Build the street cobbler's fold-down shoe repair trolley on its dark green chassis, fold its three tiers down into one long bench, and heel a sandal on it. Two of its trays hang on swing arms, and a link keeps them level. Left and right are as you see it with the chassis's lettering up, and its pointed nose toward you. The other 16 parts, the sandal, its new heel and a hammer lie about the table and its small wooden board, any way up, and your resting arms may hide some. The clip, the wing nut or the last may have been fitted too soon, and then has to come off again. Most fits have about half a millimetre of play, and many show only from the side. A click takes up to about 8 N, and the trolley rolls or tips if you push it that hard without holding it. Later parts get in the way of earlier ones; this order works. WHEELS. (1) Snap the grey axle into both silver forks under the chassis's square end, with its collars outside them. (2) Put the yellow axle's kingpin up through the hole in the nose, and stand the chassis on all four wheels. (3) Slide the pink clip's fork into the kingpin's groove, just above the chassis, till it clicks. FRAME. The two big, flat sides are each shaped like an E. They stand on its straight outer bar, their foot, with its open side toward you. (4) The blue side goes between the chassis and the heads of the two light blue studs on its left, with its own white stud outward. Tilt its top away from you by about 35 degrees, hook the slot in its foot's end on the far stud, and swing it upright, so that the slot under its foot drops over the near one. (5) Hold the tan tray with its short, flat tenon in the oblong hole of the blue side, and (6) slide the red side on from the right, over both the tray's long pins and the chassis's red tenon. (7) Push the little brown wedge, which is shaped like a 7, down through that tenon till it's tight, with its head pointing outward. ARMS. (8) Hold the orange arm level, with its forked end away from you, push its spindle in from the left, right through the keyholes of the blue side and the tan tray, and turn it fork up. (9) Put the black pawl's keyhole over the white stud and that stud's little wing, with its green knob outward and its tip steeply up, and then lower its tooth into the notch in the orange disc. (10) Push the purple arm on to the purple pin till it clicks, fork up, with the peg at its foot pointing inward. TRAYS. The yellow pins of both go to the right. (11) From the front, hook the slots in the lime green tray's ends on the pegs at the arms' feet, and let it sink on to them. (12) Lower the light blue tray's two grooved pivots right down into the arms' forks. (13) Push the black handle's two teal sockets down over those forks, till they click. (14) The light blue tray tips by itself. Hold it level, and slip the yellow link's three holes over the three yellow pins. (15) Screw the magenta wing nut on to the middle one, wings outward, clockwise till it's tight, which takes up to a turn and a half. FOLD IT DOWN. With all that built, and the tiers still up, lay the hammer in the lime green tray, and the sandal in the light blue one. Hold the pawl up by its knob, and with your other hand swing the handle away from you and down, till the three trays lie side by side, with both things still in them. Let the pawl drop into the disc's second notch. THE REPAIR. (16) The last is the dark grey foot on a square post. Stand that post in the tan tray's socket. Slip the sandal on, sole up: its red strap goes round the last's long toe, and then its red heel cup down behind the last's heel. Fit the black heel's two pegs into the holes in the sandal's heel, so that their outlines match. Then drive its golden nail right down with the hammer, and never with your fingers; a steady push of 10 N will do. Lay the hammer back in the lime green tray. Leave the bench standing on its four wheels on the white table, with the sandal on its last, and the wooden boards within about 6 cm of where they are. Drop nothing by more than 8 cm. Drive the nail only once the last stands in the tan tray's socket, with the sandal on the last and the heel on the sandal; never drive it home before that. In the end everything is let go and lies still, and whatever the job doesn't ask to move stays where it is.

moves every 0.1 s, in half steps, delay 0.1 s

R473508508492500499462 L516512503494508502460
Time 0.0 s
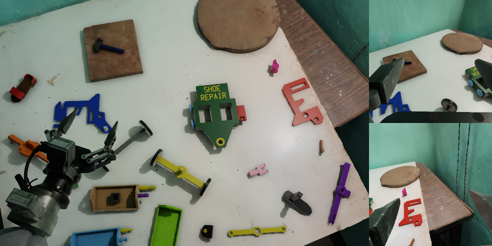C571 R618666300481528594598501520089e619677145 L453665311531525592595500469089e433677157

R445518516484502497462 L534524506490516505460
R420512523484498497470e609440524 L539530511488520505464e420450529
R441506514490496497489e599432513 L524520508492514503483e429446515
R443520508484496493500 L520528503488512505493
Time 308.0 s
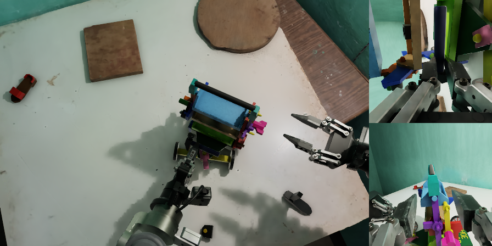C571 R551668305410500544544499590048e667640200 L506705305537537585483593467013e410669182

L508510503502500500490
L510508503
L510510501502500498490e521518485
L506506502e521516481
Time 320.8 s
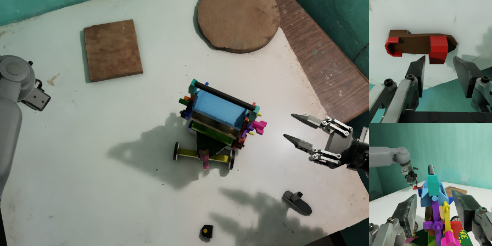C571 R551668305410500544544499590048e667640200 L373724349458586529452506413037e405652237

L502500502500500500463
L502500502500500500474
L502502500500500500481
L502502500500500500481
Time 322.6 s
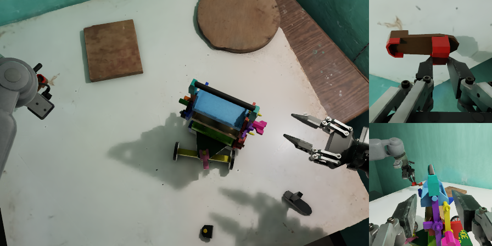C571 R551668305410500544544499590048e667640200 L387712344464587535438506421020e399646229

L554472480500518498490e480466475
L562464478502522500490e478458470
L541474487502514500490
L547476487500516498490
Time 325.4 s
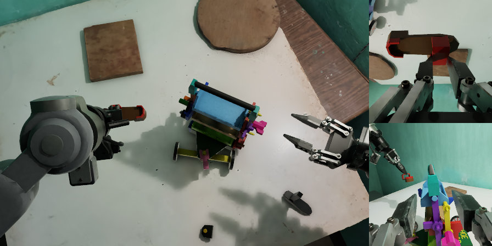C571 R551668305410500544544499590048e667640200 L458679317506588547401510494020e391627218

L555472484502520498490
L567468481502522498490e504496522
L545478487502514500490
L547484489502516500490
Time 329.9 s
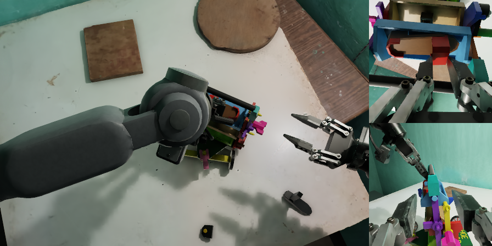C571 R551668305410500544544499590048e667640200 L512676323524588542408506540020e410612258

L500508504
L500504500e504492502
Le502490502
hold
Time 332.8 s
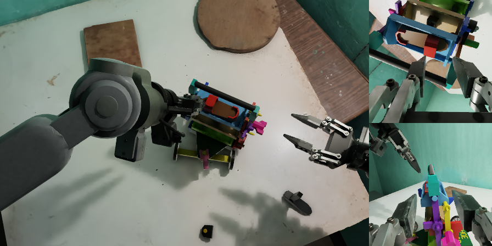C571 R551668305410500544544499590048e667640200 L503671319546582533412538529035e397612238

L462518503484488471500
L464516502484488471500
L464518504484488469500
L462520503482488469500
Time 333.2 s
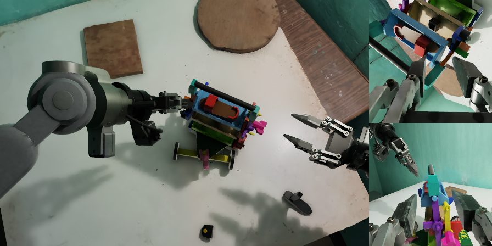C571 R551668305410500544544499590048e667640200 L497673319562573528422559518035e393615227

L460522503482488471500
L460518505484488473500
L462518505484488471500
L462520505484488471500
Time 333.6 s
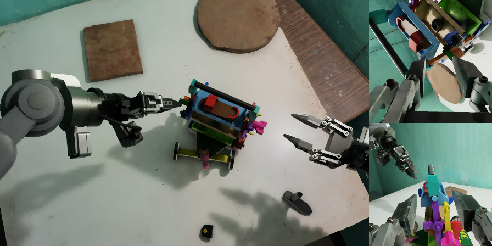C571 R551668305410500544544499590048e667640200 L492676319576560525437577505035e392611222

L464522506482488471500
L468522506484488471500
L473524508484488473500
L481528509482488473500e512490535
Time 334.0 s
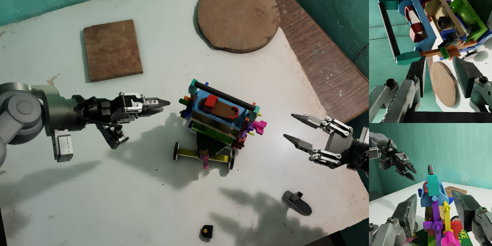C571 R551668305410500544544499590048e667640200 L487678320586544525456590491035e393605224

L497528512482490473500
L503530512486490477500
L505526508489492483500
L506518506491494485500
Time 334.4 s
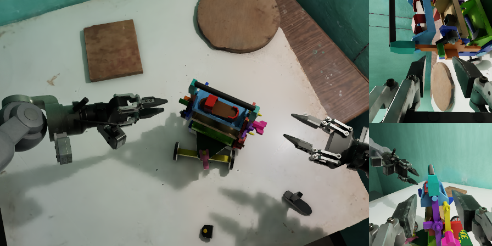C571 R551668305410500544544499590048e667640200 L487682322591531527475594479035e395604232

L505512508493496487500e515496537
L505512508493496487500e517494539
L505516508493496489500
L505518508493494489500
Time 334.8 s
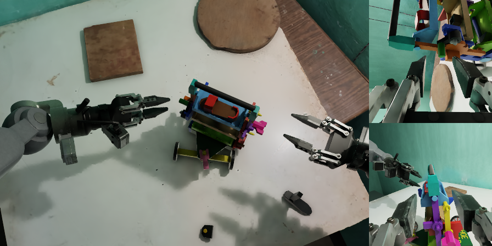C571 R551668305410500544544499590048e667640200 L488684323593523528485595474035e398604238

L502512504496496494500
L500506500
Le505492510
Le505492510
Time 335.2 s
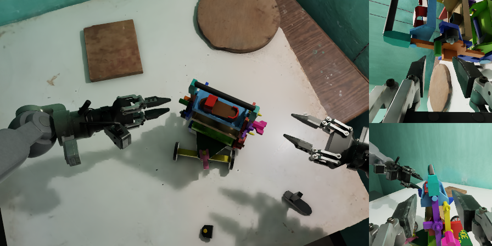C571 R551668305410500544544499590048e667640200 L489686324593520530489595472035e399605241

hold
hold
hold
hold
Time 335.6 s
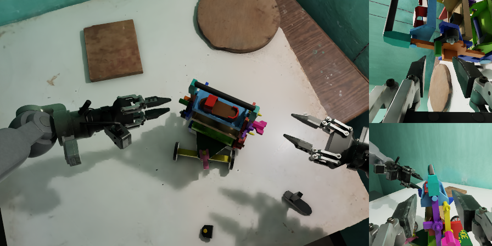C571 R551668305410500544544499590048e667640200 L489686324593520530489595472035e399604242

hold
hold
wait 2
R481500509500500500488 L526504508504502500492
R463500517500500500488 L551508516506502502492
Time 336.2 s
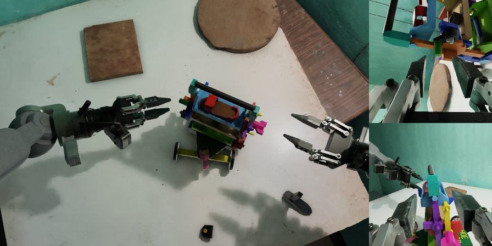C571 R551668305410500544544499590048e667640200 L489686324593520530489595472035e399604242

R450496521500500502491 L547508511504502502494
R452494521 L528506502
R471496512 L510506501
R477496510 L512504501e515490519
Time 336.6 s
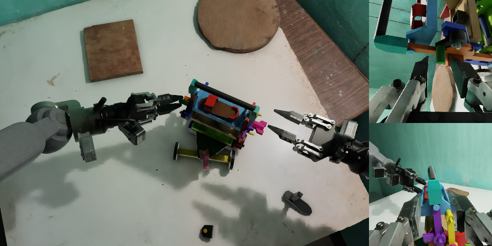C571 R542668309410500544544500590037e663648205 L496687327593520530488596475028e403604247

R475502512 L512504501e516488523
R473498510 L510504501
R479500509 L506504500
R485500509 L504502500
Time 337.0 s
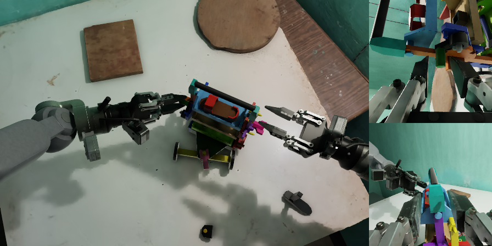C571 R537667311410500544544500590037e661652208 L498688327593520530488596475028e405602250

R485500509
R489500507 Le511490513
R490500505 Le513486515
R487502507
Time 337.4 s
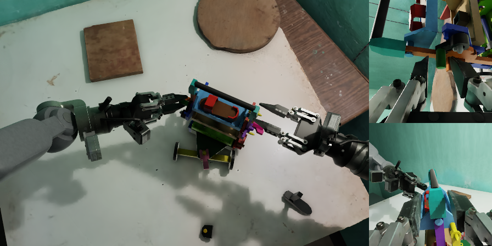C571 R535667312410500544544500590037e660654210 L499688327593520530488596475028e406602252

R488502505
R494500504
hold
hold
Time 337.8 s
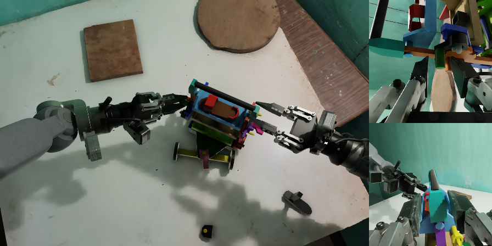C571 R533667313410500544544500590037e659656211 L499688327593520530487596475028e406601252

hold
hold
R500502500500500498464 L500500500500500500472
R500502500500500498464 L500500500500500500472
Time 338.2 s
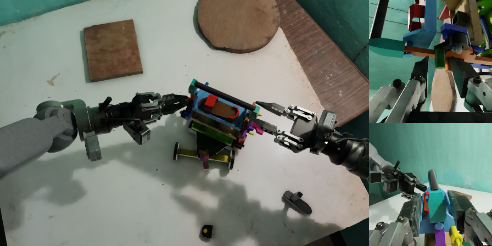C571 R533667313410500544544500590031e659656211 L499688327593520530487596475024e407601253

R500500500500500500475 L500500500500500500481
R500500500500500500481 L500500500500500500490
R500500498500500500481 L500500500500500500490
R500500498500500500481 L500500500500500500490
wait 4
L500496498513500493490
L500492496525500488490
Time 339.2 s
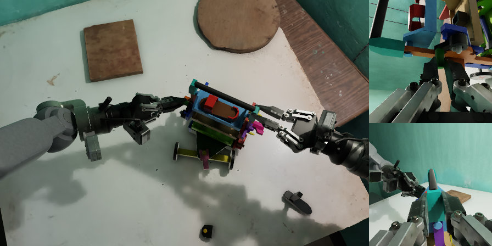C571 R533667313410500544544499590020e659655211 L499688327594519530488597477011e407602253

L496494496529500484490
L496492496529500484490
L496494496529500484490
L498494496529500484490
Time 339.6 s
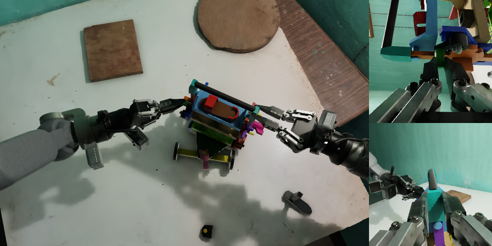C571 R533667313410500544544499590020e659655211 L498686326595502532498600498011e406609254

L500496500517500491490
Le494514494
Le495506492
hold
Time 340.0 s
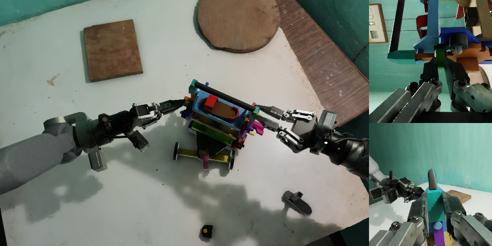C571 R533667313410500544544499590020e659655211 L498685326595494532504600508011e407614255

hold
R505500512488500505490
R510502525473500512490
R516504535469500514490
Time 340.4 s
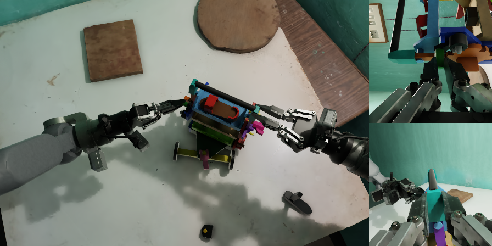C571 R533667313410500544544504590020e659656211 L498685326595494532504600508011e407614255

R518506535471500514490
R516508533471500514490
R516510533469502514490
R516514533469502514490
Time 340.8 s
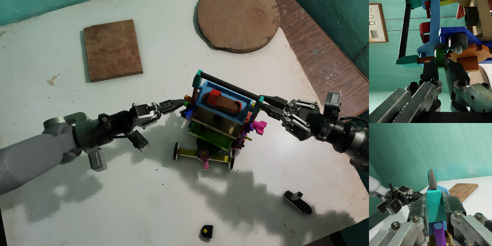C571 R536668320410500543541532585020e657658214 L498685326595494532504600508011e406614255

R516516533471500514490
R516518531471500514490
R514520531469500514490e481524509
R514522529469500512490e481526509
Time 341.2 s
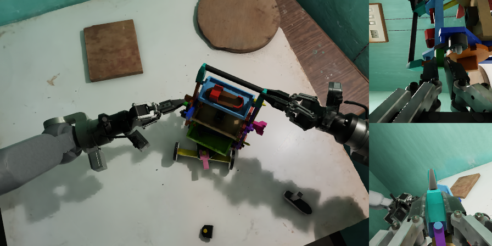C571 R539671326410500543536554576020e655660216 L498685326595494532504600508011e406614255

R514524529469502514490
R514526527469502514490
R512528525469500514490
R510528523471500512490
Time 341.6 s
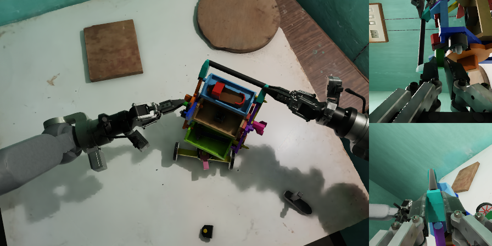C571 R542675331410500543529573561020e652664218 L498685326595494532504600508011e406614255

R509524519475500510490
R507522515479502509490
R505514508490502503490
R504512506492500503490e505488510
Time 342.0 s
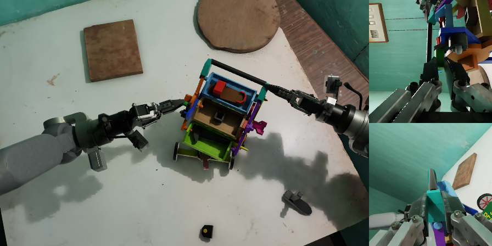C571 R543679334410500543524584549020e650666220 L498685326595494532504600508011e406614255

R505514508488500505490e507484515
R505518508486500505490
R505518508486500505490
R503516508488500503490
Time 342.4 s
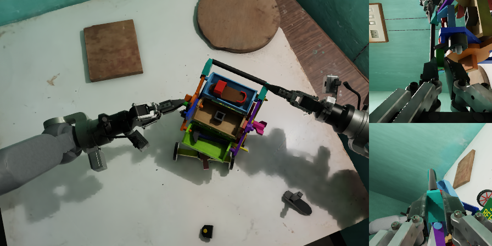C571 R544681335410500543520589542020e650664222 L498685326595494532504600508011e406614255

R502510506
R500506504e505490508
R500504502e506488506
R502504500
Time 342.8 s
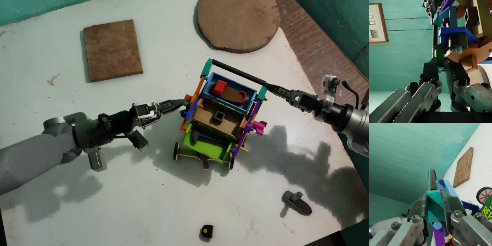C571 R544682336410500543518591538020e650664222 L498685326595494532504600508011e406614255

hold
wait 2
R504508502494500502490
R506514504490500505490
R506518504485500507490
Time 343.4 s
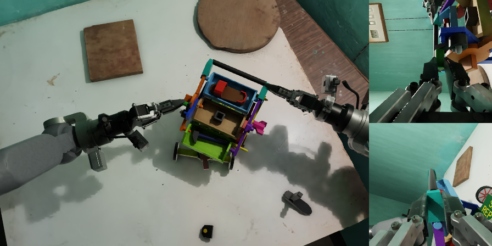C571 R544683336410501543518591537020e651664223 L498685326595494532504600508011e406614255

R504516506485500507490e503488512
R504518506486500505490e505484514
R504518504488500505490
R502512502492500503490
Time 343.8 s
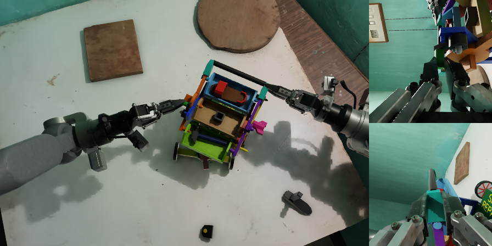C571 R545686337410500543513596526020e650662225 L498685326595494532504600508011e406614255

R502512502492500503490
R502514504488500505490e505484512
R502512504490502503490e507478515
R502508500
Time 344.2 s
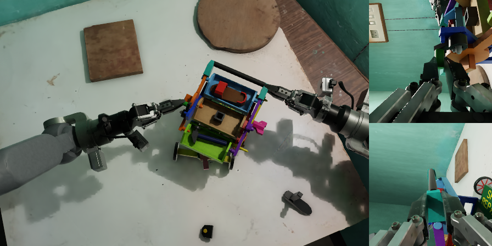C571 R545688337410500543509598519020e650662226 L498685326595494532504600508011e406614255

hold
hold
hold
R500508502494500504490
R500516504485500509490
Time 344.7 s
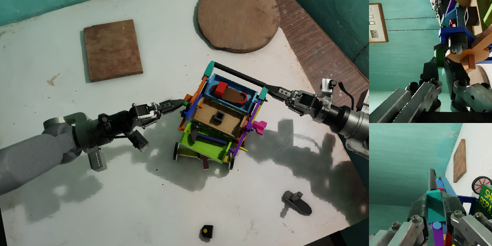C571 R545689337410501543510598518020e651660227 L498685326595494532504600508011e406614255

R502522504483500509490
R502522502483500507490e499490514
R502518502486500505490e503484516
R502516500488498503490
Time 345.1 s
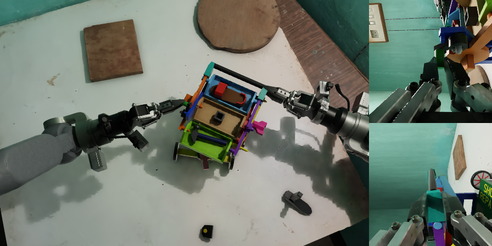C571 R545692338410500543503600507020e650660228 L498685326595494532504600508011e406614255

R502516500488500505490
R500518502488500505490
R500514500494500504490e499492512
R500508500e501488510
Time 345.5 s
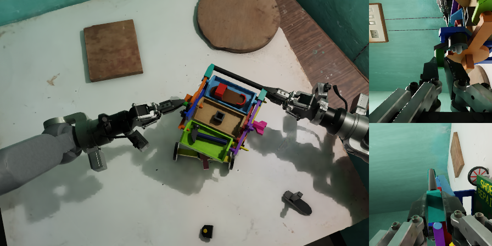C571 R546694338410500543499600499020e650660230 L498685326595494532504600508011e406614255

hold
hold
hold
hold
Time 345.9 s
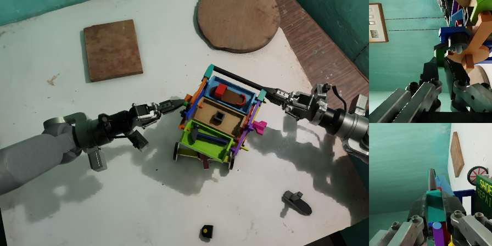C571 R545695338410500543499600499020e650658231 L498685326595494532504600508011e406614254

L500504502488500505490
L502506504475500512490
L502506504471500516490
L502506502469500516490
L502504502475500512490
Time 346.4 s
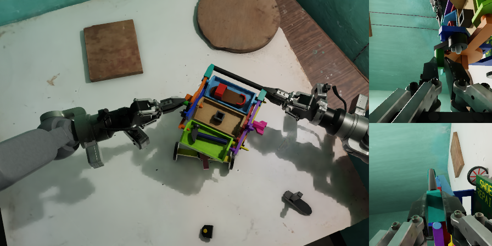C571 R546695338410500543499600499020e650658231 L499687327595508532495599490011e405609252

L502504500481500509490
L500502500490500505514
L502500498498500502512
L502500498500500500510
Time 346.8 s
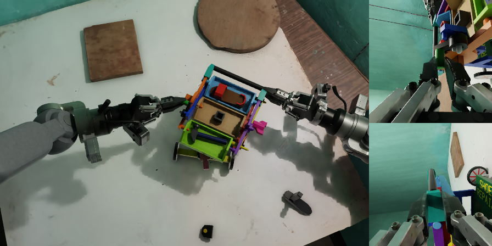C571 R546695338410500543499600499020e650658231 L499687327594516531490597479016e405604251

hold
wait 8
R500500498
R500500498502500500516
R498500498502500500516e502492506
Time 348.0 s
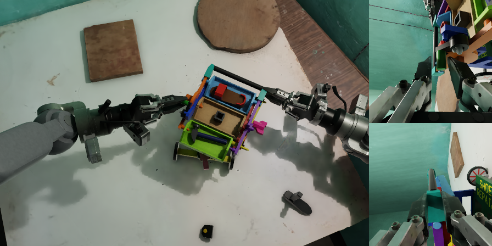C571 R546695338410500543499600499020e650658231 L499687327594516531490597479022e405604251

R498500500500500500514e502492506
R498494500500500500505
R500490502
R500490502
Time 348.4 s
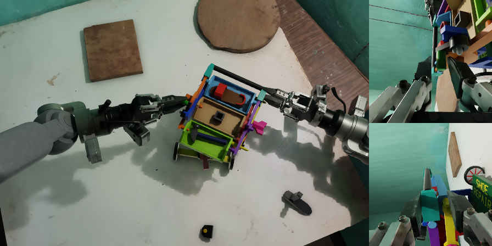C571 R545696337410501543500600498035e651657231 L499687327594516531490597479022e405604251

R502494502
R502496502
hold
hold
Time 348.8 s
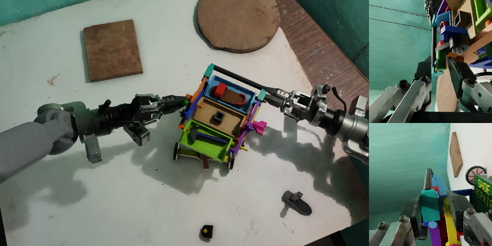C571 R546695338410500543499600499035e651657231 L499687327594516531490597479022e405604251

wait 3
R512500495 L486498497
R525500488 L472496492
R544504473504498496500 L459484483
R555508460507498492500 L455474477502500500500
R553510464505498492500e530462476 L463472477
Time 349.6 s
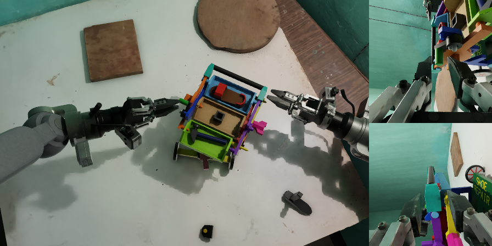C571 R552694334409500542500600502035e654654228 L493686324594517530490597479022e402603246

R535512460509496489509e527462482 L498464472506502496526e490480473
R521514455515496481509 L529454462508504497526e492476475
R519510455517496481507 L539454459506506496519
R519508453517494483500 L543462455506506494507
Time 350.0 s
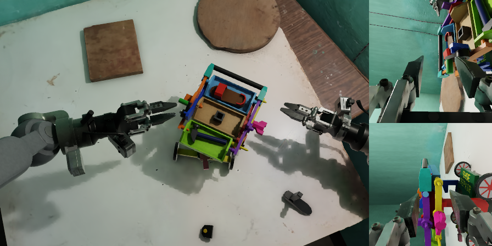C571 R559696326409505541510599510042e659648223 L494679318595514529491598482044e399600239

R519510451517496481500 L546474449508504495500
R517510455515496483500 L548480447508504495500
R517510453515494483500 L548486445508506495500
R517512453517496481500 L550492445508506495500
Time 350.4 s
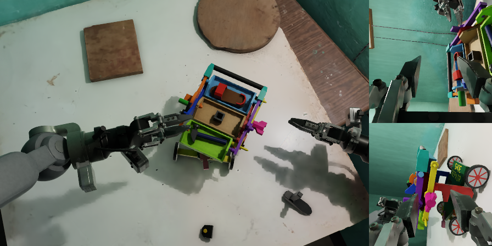C571 R562698319409511539521595522043e663643218 L501675309596510528493599487048e397600235

R519510453517496481500 L548496447506506494500
R517512451515496481500 L550496445506506494500
R519510453517496481500 L550496445508506495500
R517512453515496483500 L550498445506506494500
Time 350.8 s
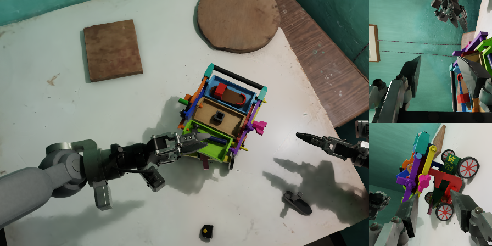C571 R566700309410519538534586537043e666636211 L512674298597506524496600494048e397602235

R517512453515496483500 L550496445506506494500
R517512451517494481500 L550494441508506495500
R517512453515494481500 L548494443508506495500
R522512447519496479500 L528496468504504496500
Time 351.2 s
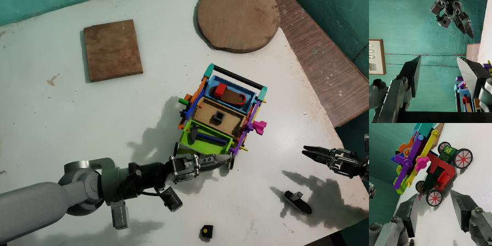C571 R570701300411526538543576549043e669629204 L521674287598501521499600500048e397604237

R526514438524494476500 L511496489e498508496
R527518430524494474500 L502496500e495506492
R525518434524494474500
R521520431524494474500
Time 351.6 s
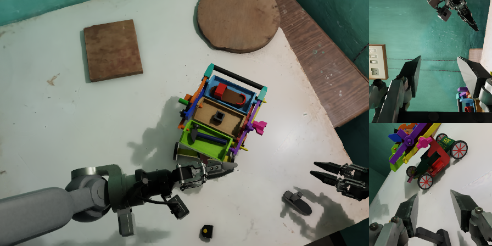C571 R575704289415534540553556563043e670620196 L524674284598500520500600500048e397606238

R521518435524494474500
R516522437524494474500
R510526443524494474500
R503518462511496485500
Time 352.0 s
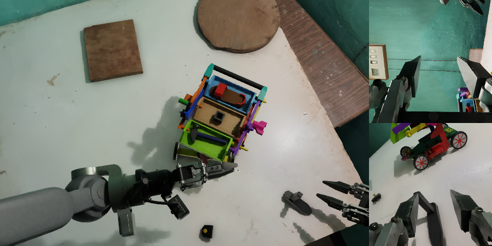C571 R579708277421542544559531575043e670610189 L524674284598500520500600501048e397606238

R496518470509498487500
R496524476517496483500
R492524469513496485500
R497516480507498492500
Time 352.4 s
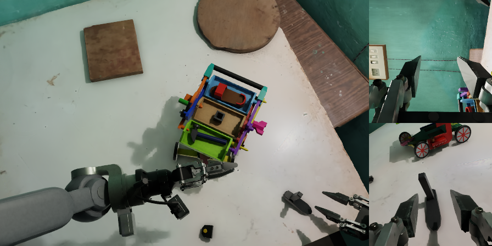C571 R579712271425547547560515579043e670607188 L524674284598500520500600501048e397606238

R495512484506498494500
R497516488507498490500
R495514486507498492500
R495512486507498492500
